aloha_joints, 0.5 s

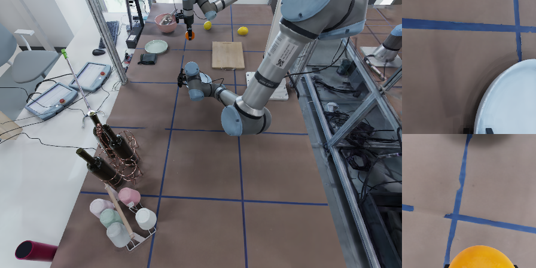R joints 55 -73 91 -78 124 35, 554 -448 84, 0 0 -100, 17 -99 0, 66. L joints -35 -127 -72 -138 -123 -72, 472 85 22, -4 -42 -91, -8 -90 42, 21. Camera 383 1102 1001, 4 -56 -83, -100 -5 -1
[-0.606, -2.213, -1.262, -2.408, -2.149, -1.262, 0.24, 0.963, -1.281, 1.580, -1.356, 2.169, 0.612, 0.76]

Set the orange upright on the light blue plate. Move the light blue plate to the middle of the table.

[-0.723, -2.064, -1.543, -2.243, -2.258, -1.204, 0.72, 0.981, -1.228, 1.771, -1.610, 2.178, 0.593, 0.30]
